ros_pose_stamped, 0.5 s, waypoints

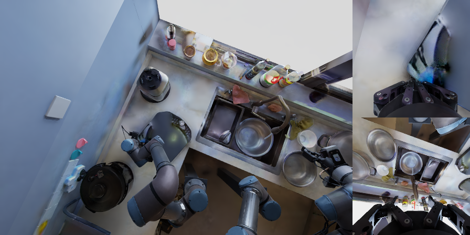R 381 -278 514, 48 2 -88, 0 100 2, 87. L 263 682 17, 0 0 -100, -2 -100 0, 0. Camera 349 385 1358, 12 2 -99, 13 -99 -1
right_pose: {position: {x: 0.3805, y: -0.2779, z: 0.5138}, orientation: {x: 0.004, y: 0.969, z: 0.011, w: 0.248}}
right_gripper: {position: 0.0874}
left_pose: {position: {x: 0.2626, y: 0.6815, z: 0.0174}, orientation: {x: 1.000, y: -0.011, z: 0.000, w: 0.001}}
left_gripper: {position: 0.0000}

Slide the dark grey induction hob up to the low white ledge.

right_gripper: {position: 0.0876}
left_pose: {position: {x: 0.2929, y: 0.6863, z: 0.0246}, orientation: {x: 0.999, y: -0.033, z: 0.000, w: 0.000}}
left_gripper: {position: 0.0002}
